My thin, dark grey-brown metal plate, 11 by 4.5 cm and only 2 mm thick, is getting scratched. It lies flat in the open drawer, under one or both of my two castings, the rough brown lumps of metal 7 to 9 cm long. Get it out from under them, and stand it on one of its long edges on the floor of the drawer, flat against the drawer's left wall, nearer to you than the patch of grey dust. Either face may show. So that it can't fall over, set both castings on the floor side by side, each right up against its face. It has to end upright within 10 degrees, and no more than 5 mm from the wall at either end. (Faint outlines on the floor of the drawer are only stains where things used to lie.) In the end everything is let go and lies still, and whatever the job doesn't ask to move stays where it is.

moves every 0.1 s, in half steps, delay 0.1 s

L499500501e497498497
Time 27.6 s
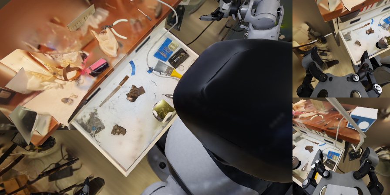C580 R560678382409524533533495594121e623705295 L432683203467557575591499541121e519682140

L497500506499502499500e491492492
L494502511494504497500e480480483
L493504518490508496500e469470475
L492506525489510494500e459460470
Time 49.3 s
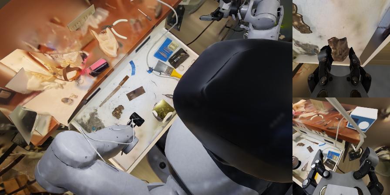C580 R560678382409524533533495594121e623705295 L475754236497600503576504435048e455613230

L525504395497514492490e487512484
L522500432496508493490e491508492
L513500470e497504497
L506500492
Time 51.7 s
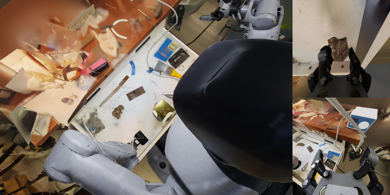C580 R560679382409526533533495594121e623705294 L479768218503600501570499428048e452629232

R476540459491498477500e545480480
R476540459490498476500e559472486
R476552453489498469500
R476540456491498475500
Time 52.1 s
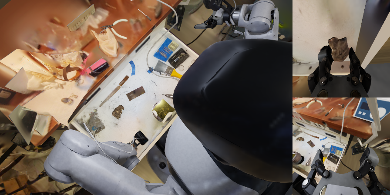C580 R554688373417546531533496594121e631701292 L479768218503600501570499428048e452629232

R476538456493498476500e547468504
R473544453491498472500e558458515
R479544456491496475500
R476542456491496475500
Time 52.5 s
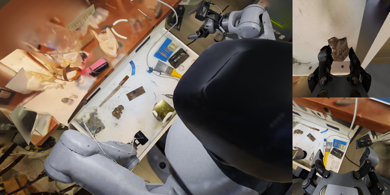C580 R549695367425560528533497594121e638696293 L479768218503600501570499428048e452629232

R474546452490498470500e537458548
R474534458493496476500e543450554
R479540456493496473500
R476548453490498470500
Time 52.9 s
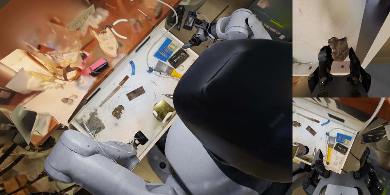C580 R544705358439576523533498594121e644688304 L479768218503600501570499428048e452629232

R473536459491496477500e513448581
R472532463493496476500e506428602
R474544458493496467500
R477532466494494475500
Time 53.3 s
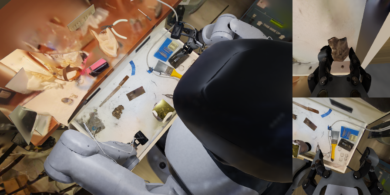C580 R539713350452586517533499595121e643681318 L479768218503600501570499428048e452629232

R473528470494496475500e451444598
R465536465490500470500e420472595
R476526479496498476500
R460520477499490484500
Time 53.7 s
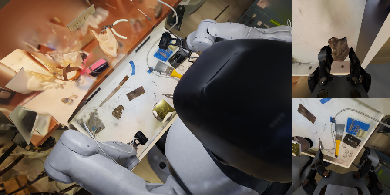C580 R534721343469595511531500595121e632674335 L479768218503600501570499428048e452629232

R453530465497484486500e422506541
R453528462496484487500
R455524472501480487500
R445528468501476490500
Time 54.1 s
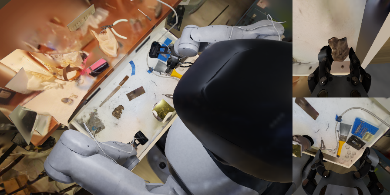C580 R526727336479598506521499598121e618676342 L479768218503600501570499428048e452629232

R446528466501474490500
R443526466501474490500e417492521
R439524468501474490500
R441520472500476492500
